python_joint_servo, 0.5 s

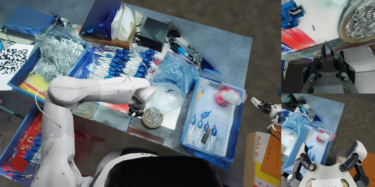R joints -104 -28 126 -114 -20 -3 66, 461 -447 267, 81 14 -58, 17 -99 0, 126. L joints 5 -70 24 -87 -19 29 -71, 340 111 35, -22 12 -97, -51 -86 1, 13. Camera 121 35 1001, 34 6 -94, 18 -98 0
right.servo_j([-1.807, -0.495, 2.199, -1.992, -0.358, -0.051, 1.152])
right.gripper.move(0.126)
left.servo_j([0.085, -1.218, 0.419, -1.524, -0.326, 0.511, -1.235])
left.gripper.move(0.013)

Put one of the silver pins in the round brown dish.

left.servo_j([0.057, -1.233, 0.478, -1.519, -0.369, 0.490, -1.196])
